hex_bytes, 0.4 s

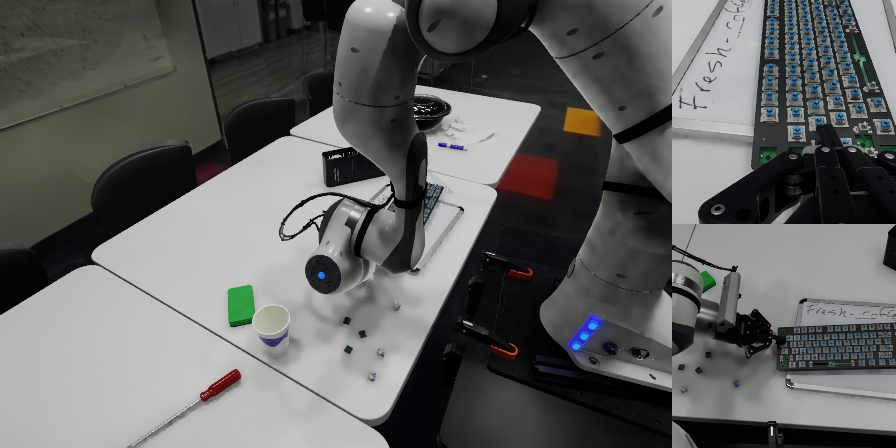R 93 637 717, 37 53 77, 89 4 -46, 2. Camera 689, -1 60 80, 100 2 0

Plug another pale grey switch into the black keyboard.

8008008007EE7FA801FF5
